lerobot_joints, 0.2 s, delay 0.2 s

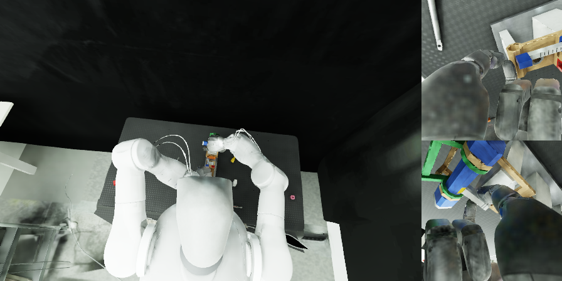R joints 95 -7 -53 46 -110 -46 28, 530 15 112, 28 25 -93, -8 -96 -28, 9, tips -38 -88 191, -36 -102 191, -21 -77 97, -3 -80 91, 17 -87 79. L joints 115 -11 -62 109 -113 -14 -26, 341 29 110, 26 11 -96, 45 -89 2, 3, tips -39 94 187, -38 102 188, -20 80 100, 0 82 92, 19 85 84. Camera 52 -12 1242, 43 2 -90, 10 -99 2
{"right_j1.pos": 95.2, "right_j2.pos": -6.9, "right_j3.pos": -53.5, "right_j4.pos": 45.7, "right_j5.pos": -109.6, "right_j6.pos": -46.3, "right_j7.pos": 28.2, "right_grip.pos": 10, "right_thumb_x.pos": -38.1, "right_thumb_y.pos": -87.7, "right_thumb_z.pos": 191.4, "right_index_x.pos": -35.7, "right_index_y.pos": -102.3, "right_index_z.pos": 190.9, "right_middle_x.pos": -21.3, "right_middle_y.pos": -76.7, "right_middle_z.pos": 97.2, "right_ring_x.pos": -2.9, "right_ring_y.pos": -80.1, "right_ring_z.pos": 91.4, "right_little_x.pos": 17.1, "right_little_y.pos": -86.8, "right_little_z.pos": 79.3, "left_j1.pos": 115.0, "left_j2.pos": -10.9, "left_j3.pos": -61.6, "left_j4.pos": 108.8, "left_j5.pos": -112.6, "left_j6.pos": -14.4, "left_j7.pos": -26.5, "left_grip.pos": 3, "left_thumb_x.pos": -38.7, "left_thumb_y.pos": 93.9, "left_thumb_z.pos": 187.4, "left_index_x.pos": -38.1, "left_index_y.pos": 102.5, "left_index_z.pos": 187.7, "left_middle_x.pos": -20.3, "left_middle_y.pos": 79.6, "left_middle_z.pos": 100.4, "left_ring_x.pos": 0.0, "left_ring_y.pos": 81.9, "left_ring_z.pos": 91.5, "left_little_x.pos": 19.0, "left_little_y.pos": 85.4, "left_little_z.pos": 84.0}

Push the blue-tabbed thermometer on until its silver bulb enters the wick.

{"right_j1.pos": 95.2, "right_j2.pos": -6.9, "right_j3.pos": -53.5, "right_j4.pos": 45.7, "right_j5.pos": -109.6, "right_j6.pos": -46.3, "right_j7.pos": 28.2, "right_grip.pos": 0, "right_thumb_x.pos": -38.1, "right_thumb_y.pos": -87.6, "right_thumb_z.pos": 191.4, "right_index_x.pos": -35.7, "right_index_y.pos": -102.3, "right_index_z.pos": 190.9, "right_middle_x.pos": -21.4, "right_middle_y.pos": -76.8, "right_middle_z.pos": 97.0, "right_ring_x.pos": -2.9, "right_ring_y.pos": -80.1, "right_ring_z.pos": 91.4, "right_little_x.pos": 17.1, "right_little_y.pos": -86.8, "right_little_z.pos": 79.3, "left_j1.pos": 113.8, "left_j2.pos": -12.7, "left_j3.pos": -59.8, "left_j4.pos": 106.8, "left_j5.pos": -113.6, "left_j6.pos": -13.1, "left_j7.pos": -23.9, "left_grip.pos": 4, "left_thumb_x.pos": -38.7, "left_thumb_y.pos": 93.9, "left_thumb_z.pos": 187.4, "left_index_x.pos": -38.1, "left_index_y.pos": 102.5, "left_index_z.pos": 187.8, "left_middle_x.pos": -20.3, "left_middle_y.pos": 79.6, "left_middle_z.pos": 100.4, "left_ring_x.pos": 0.0, "left_ring_y.pos": 81.9, "left_ring_z.pos": 91.6, "left_little_x.pos": 18.9, "left_little_y.pos": 85.4, "left_little_z.pos": 83.9}
